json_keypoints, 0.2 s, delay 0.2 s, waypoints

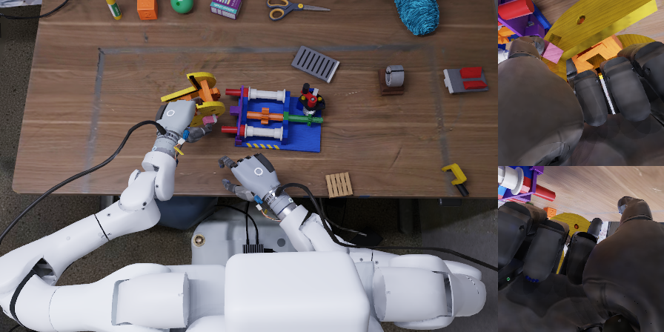R 325 111 109, 31 51 -80, -90 -12 -43, 29, tips -57 -149 230, -55 -185 229, -25 -142 130, -7 -151 124, 12 -154 121. L 466 155 144, 25 -35 -91, 94 30 15, 28, tips -53 147 226, -54 185 227, -20 146 129, -1 148 123, 18 153 118. Camera -14 54 1279, 29 -1 -96, -2 -100 0
{"right": {"points": [287.5, 49.9, 205.4, 347.1, 113.6, 119.4, 302.9, 107.6, 98.4], "thumb": [-57.2, -148.7, 229.5], "index": [-55.3, -185.3, 229.2], "middle": [-25.3, -141.9, 130.5], "ring": [-7.0, -150.5, 123.6], "little": [12.2, -154.5, 120.9]}, "left": {"points": [436.7, 196.6, 252.9, 489.1, 162.2, 147.7, 443.7, 147.9, 140.8], "thumb": [-53.0, 146.6, 226.4], "index": [-54.2, 184.9, 227.2], "middle": [-20.4, 145.6, 129.1], "ring": [-1.0, 148.5, 123.3], "little": [18.1, 153.2, 118.4]}}

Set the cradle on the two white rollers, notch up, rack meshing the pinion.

{"right": {"points": [287.3, 49.6, 205.2, 347.3, 113.5, 119.4, 301.7, 107.2, 97.9], "thumb": [-56.8, -149.6, 229.2], "index": [-54.7, -183.8, 228.8]}, "left": {"points": [428.4, 172.5, 247.7, 481.9, 142.5, 144.1, 463.3, 140.6, 137.0]}}
